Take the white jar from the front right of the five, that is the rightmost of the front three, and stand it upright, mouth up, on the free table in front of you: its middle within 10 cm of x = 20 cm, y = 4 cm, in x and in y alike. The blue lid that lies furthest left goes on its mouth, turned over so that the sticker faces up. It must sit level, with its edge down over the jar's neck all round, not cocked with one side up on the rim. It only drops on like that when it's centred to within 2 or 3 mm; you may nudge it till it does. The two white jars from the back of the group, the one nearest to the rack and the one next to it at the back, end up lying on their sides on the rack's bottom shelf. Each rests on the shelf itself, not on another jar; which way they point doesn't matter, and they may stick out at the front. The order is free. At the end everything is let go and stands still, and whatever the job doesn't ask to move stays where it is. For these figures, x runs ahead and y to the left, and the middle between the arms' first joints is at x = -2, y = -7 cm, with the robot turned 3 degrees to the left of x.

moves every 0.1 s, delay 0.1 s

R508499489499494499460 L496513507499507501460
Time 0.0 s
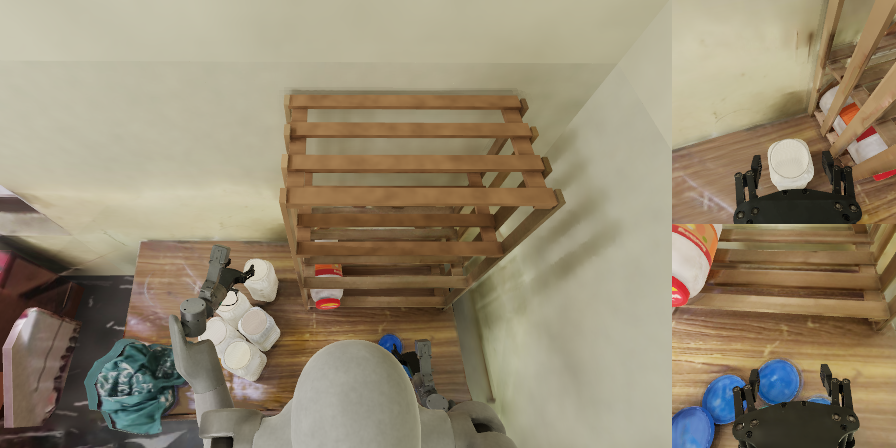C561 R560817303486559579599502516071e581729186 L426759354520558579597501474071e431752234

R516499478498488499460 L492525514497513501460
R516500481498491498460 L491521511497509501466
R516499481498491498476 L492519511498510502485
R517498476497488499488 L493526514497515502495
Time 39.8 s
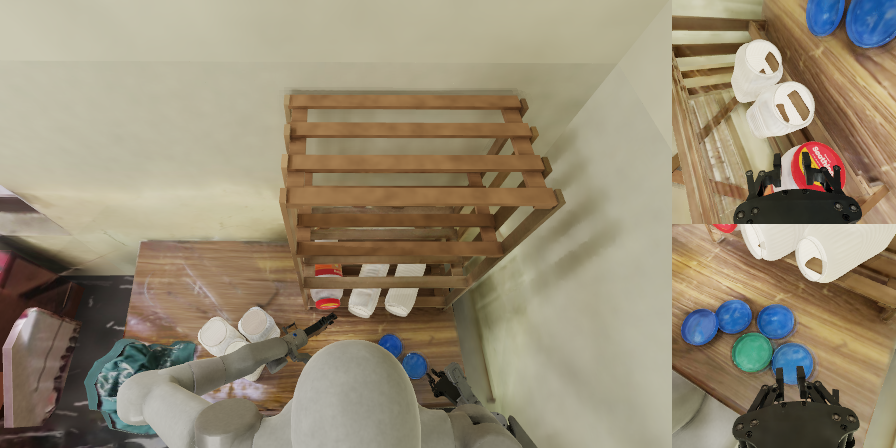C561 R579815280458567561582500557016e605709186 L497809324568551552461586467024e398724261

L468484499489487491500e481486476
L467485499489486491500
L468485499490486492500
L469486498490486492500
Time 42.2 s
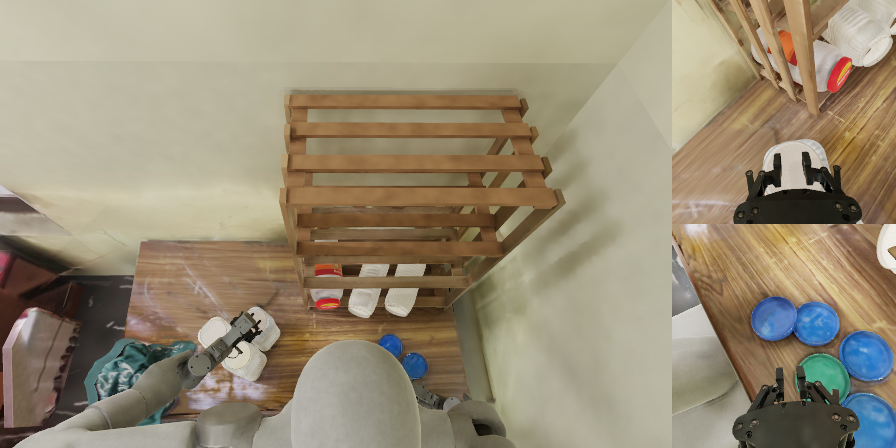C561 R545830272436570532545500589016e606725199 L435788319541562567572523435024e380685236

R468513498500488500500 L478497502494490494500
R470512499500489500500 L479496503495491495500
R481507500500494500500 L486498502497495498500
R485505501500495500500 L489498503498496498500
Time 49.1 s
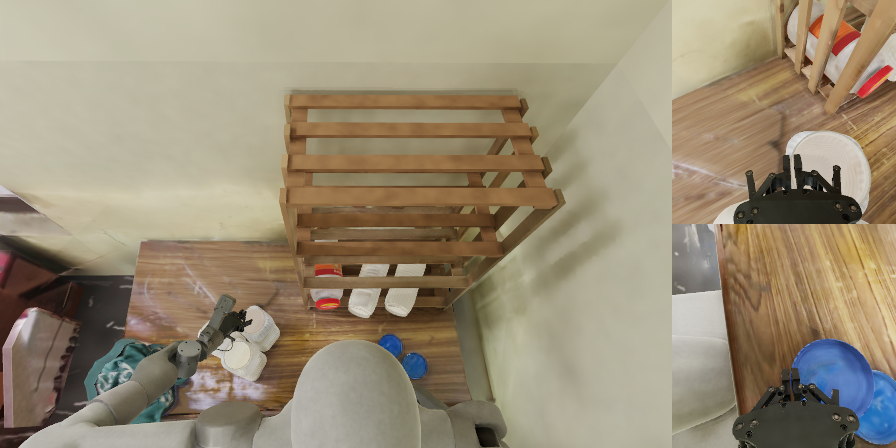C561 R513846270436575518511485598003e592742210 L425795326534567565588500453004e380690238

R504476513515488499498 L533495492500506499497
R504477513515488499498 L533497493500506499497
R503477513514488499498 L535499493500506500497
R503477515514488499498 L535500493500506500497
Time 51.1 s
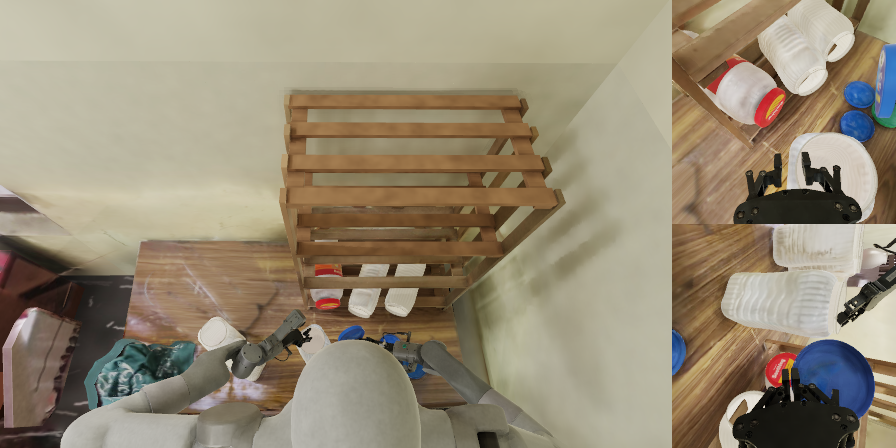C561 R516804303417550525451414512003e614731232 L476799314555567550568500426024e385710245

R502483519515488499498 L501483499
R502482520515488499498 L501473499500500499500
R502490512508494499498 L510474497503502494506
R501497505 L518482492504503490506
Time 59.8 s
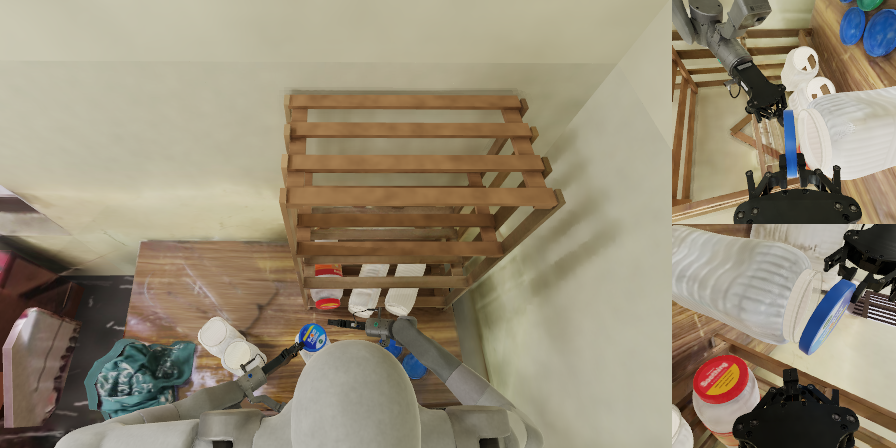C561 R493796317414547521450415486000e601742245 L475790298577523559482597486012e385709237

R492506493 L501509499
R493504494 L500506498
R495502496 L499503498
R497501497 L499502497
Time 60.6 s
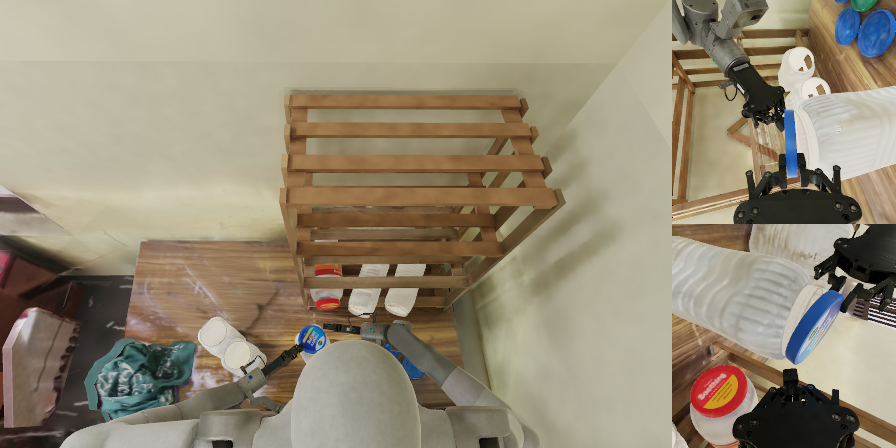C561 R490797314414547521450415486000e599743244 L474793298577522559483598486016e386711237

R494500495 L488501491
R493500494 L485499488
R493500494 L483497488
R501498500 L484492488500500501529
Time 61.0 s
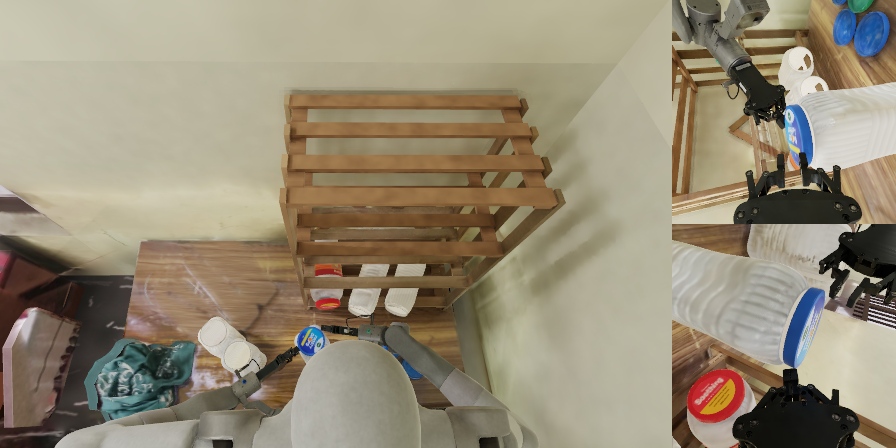C561 R488798313414547522450415486000e599743244 L470792294577522559483598486017e384708236

R509497506 L486488489500500501529
R516486508501500500540 L485479488500500500519
R519477508501500500540 L483472487
R520468500500500500535 L481467486
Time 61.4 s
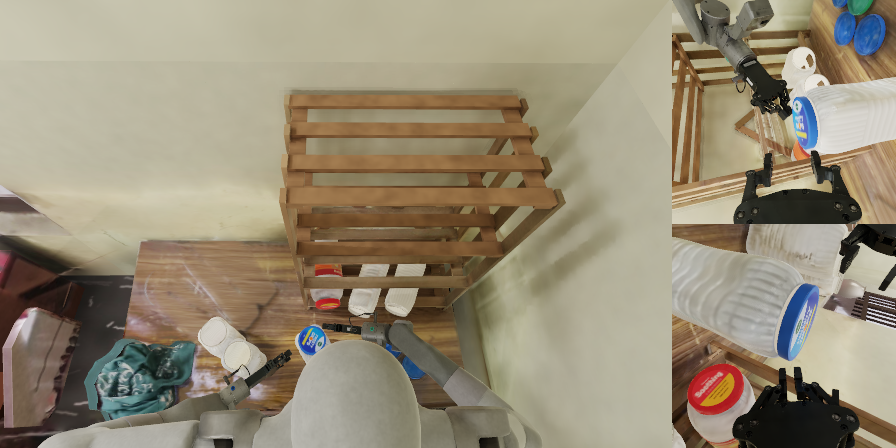C561 R490795314414547521450414486009e600743244 L464786290578522559482598487045e382701235

R519463491500500500516 L480464485
R511478492501500500505 L488479491
R504494497 L497495497
hold
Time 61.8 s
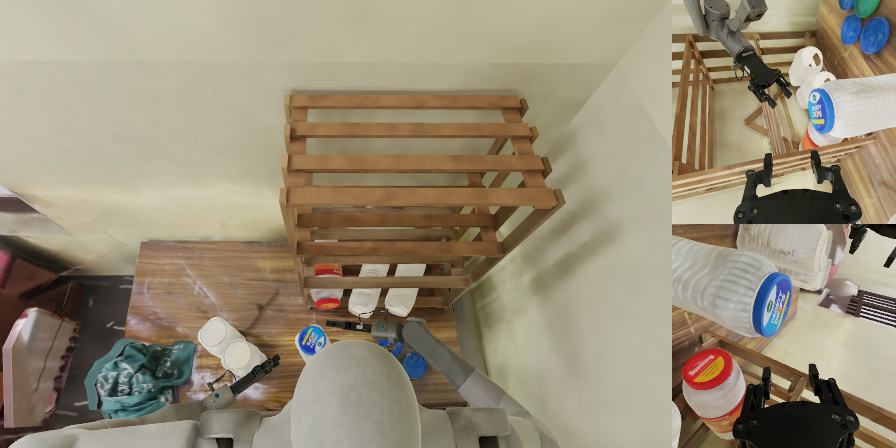C561 R497783313414546521451414486044e607738241 L458774285578522559482597487045e380686235

hold
hold
hold
hold
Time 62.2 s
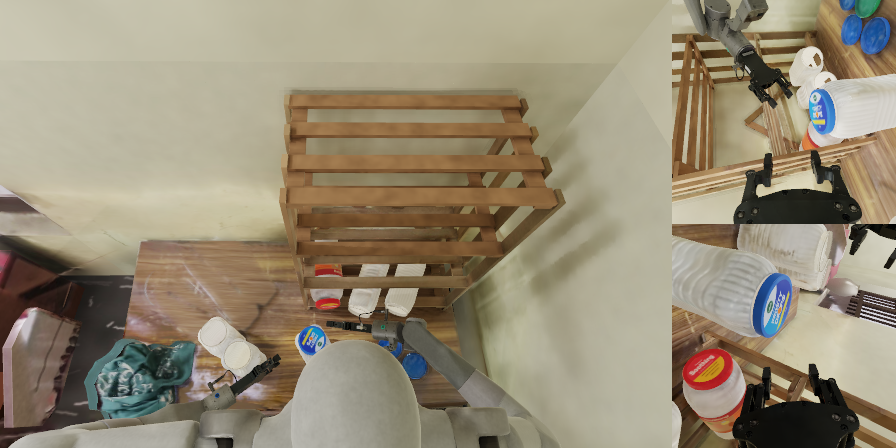C561 R497783312414546521450414486044e608737241 L458774285577522559482598487045e380686235

hold
hold
hold
hold
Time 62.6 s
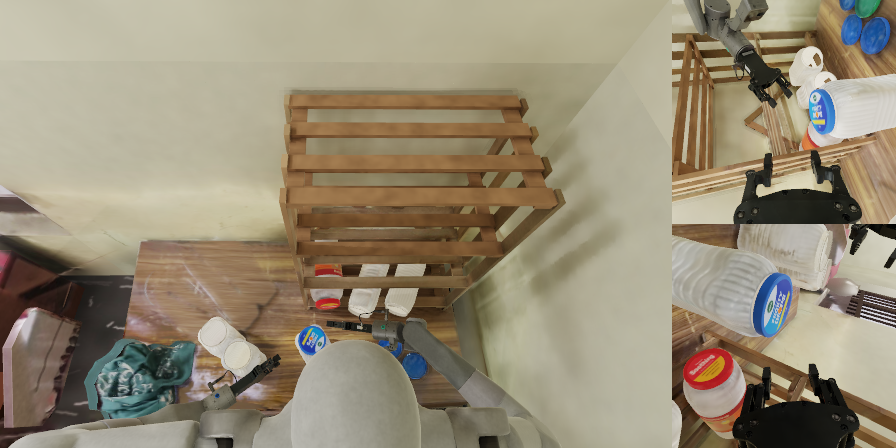C561 R497783312414546521450414486044e608737241 L458774285577522559482597487045e380686235

hold
hold
hold
hold
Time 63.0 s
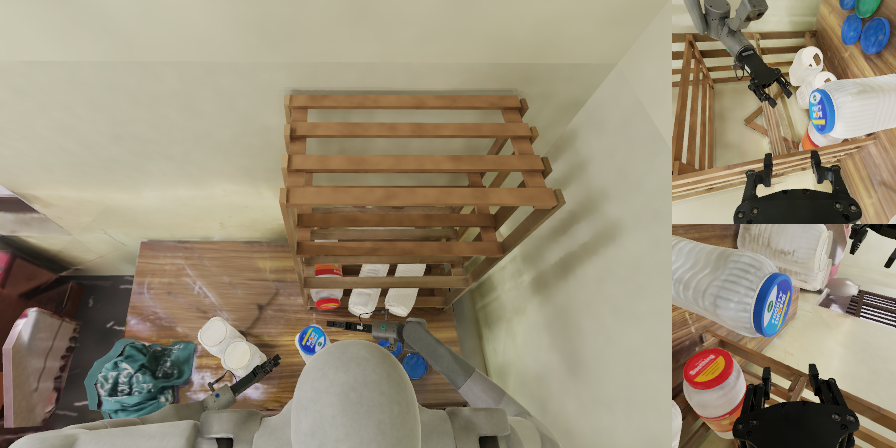C561 R497783312414546521450414486044e608737241 L458774285577522559482597487045e380686235

done
